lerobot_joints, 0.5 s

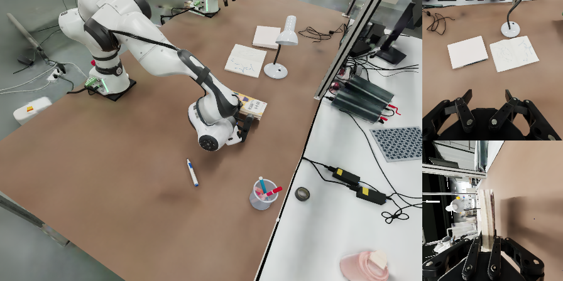R joints -29 54 21 -85 51 104 -42, 663 -432 114, -2 93 -37, 2 -37 -93, 28. L joints -59 -32 7 -166 34 142 -72, 276 261 220, 37 -2 -93, -8 -100 0, 88. Camera 861 -1163 862, -24 54 -80, 88 47 6
{"right_j1.pos": -29.0, "right_j2.pos": 54.2, "right_j3.pos": 21.0, "right_j4.pos": -85.1, "right_j5.pos": 50.8, "right_j6.pos": 103.9, "right_j7.pos": -41.9, "right_grip.pos": 32, "left_j1.pos": -59.2, "left_j2.pos": -31.9, "left_j3.pos": 7.5, "left_j4.pos": -165.6, "left_j5.pos": 34.2, "left_j6.pos": 142.1, "left_j7.pos": -72.3, "left_grip.pos": 99}

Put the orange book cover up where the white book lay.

{"right_j1.pos": -28.8, "right_j2.pos": 55.2, "right_j3.pos": 20.3, "right_j4.pos": -84.4, "right_j5.pos": 51.0, "right_j6.pos": 103.6, "right_j7.pos": -42.3, "right_grip.pos": 0, "left_j1.pos": -59.2, "left_j2.pos": -32.1, "left_j3.pos": 7.5, "left_j4.pos": -165.6, "left_j5.pos": 34.2, "left_j6.pos": 142.0, "left_j7.pos": -72.3, "left_grip.pos": 100}
